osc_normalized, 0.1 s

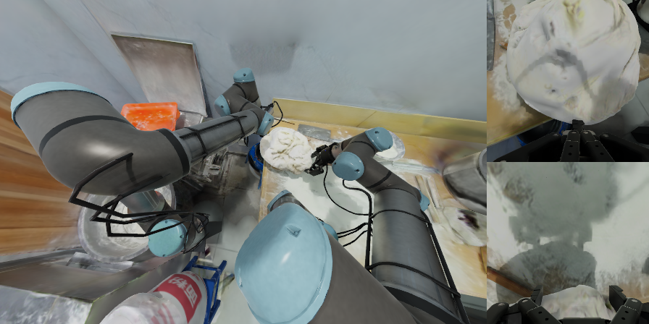R 329 -320 121, 12 29 -95, -91 42 2, 88. L 487 -89 146, -22 -32 -92, -86 52 3, 0. Camera 61 0 770, 39 1 -92, 1 -100 -1

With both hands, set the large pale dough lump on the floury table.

[-0.015, -0.028, -0.009, 0.006, 0.001, -0.011, -1.00, -0.003, -0.033, -0.010, -0.001, 0.002, -0.013, 1.00]
